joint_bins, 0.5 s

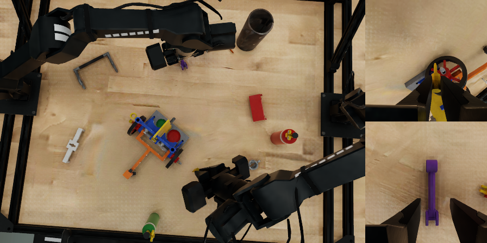R joints 12 143 128 -77 -15 -102, -135 -2 53, -24 -9 -97, -39 92 1, 28. L joints 39 111 73 -29 31 -82, 193 67 77, -20 -57 -80, 45 -78 44, 8. Camera 148 21 756, -12 -1 -99, -7 100 0

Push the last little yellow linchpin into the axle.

127 129 131 126 128 127 91 116 151 179 79 119 66 0
